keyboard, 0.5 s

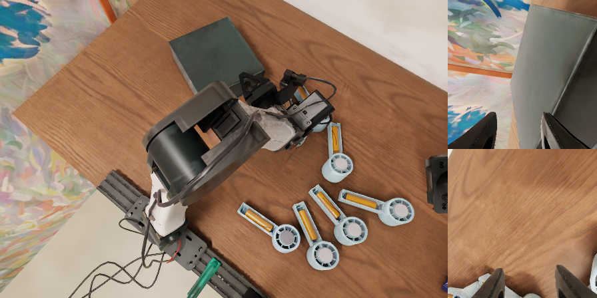R 416 550 145, 28 82 50, 17 47 -87, 38. L 51 586 376, -49 18 85, 30 95 -3, 32. Camera 704, -1 94 33, 100 1 0

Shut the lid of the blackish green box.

L> d5 r32 s10 i1 e2 l2 z7
